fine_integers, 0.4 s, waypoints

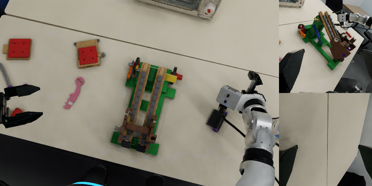R 435 -293 56, 76 6 -64, 64 -3 76, 81. L 226 223 213, 46 -86 -21, -72 -50 49, 81. Camera 143 -40 808, 25 6 -97, 23 -97 0
43470,-29282,5590,17291,17161,8660,8091,22585,22304,21290,18500,-5307,10802,8062

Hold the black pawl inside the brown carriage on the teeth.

39778,-30505,4544,21091,17551,7749,8180,22298,22510,21818,18757,-5590,10865,8180
